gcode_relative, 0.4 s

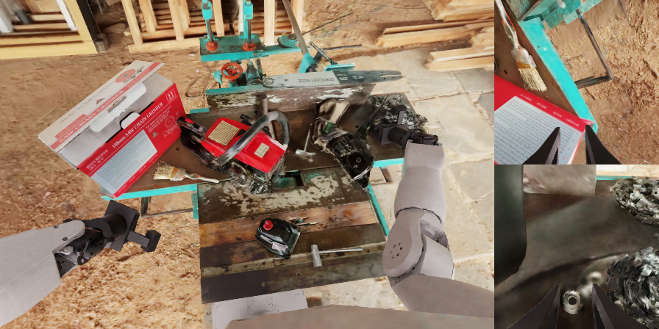R 682 -528 10, 81 15 -57, 13 -99 -8, 27. L 390 327 154, 46 -9 -88, -76 48 -44, 21. Base. Head -8 61. Camera 168 54 788, 47 -6 -88, -13 -99 0

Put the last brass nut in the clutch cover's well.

T1 G91 G1 X2.0 Y-1.5 Z0.0 A-0.1 B-0.4 C0.1 S28.4
T2 G91 G1 X0.0 Y0.0 Z0.0 A0.0 B0.0 C0.0 S22.2
